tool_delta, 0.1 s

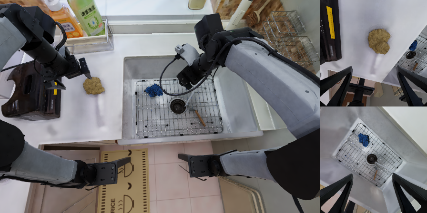R 132 457 281, -15 96 24, 73 -6 69, 88. L -305 454 247, 1 100 -1, 89 0 45, 98. Camera 583, 3 95 31, 100 -3 0

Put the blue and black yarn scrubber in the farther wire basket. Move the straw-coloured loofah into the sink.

R524474569508493467495 L519509532501500492500
